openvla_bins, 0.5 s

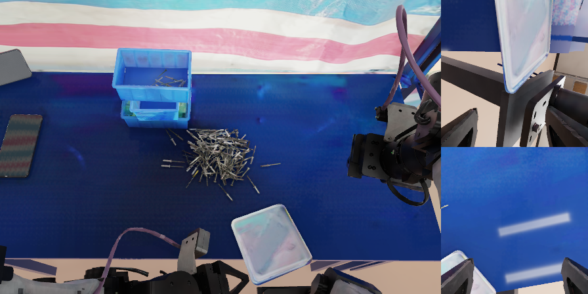R 263 35 590, -1 17 99, 98 21 -3, 68. L 21 244 610, 78 10 62, 58 -48 -66, 53. Camera 690, 6 -43 -90

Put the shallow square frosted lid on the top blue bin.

133 126 127 130 127 125 195 128 129 132 127 124 129 150
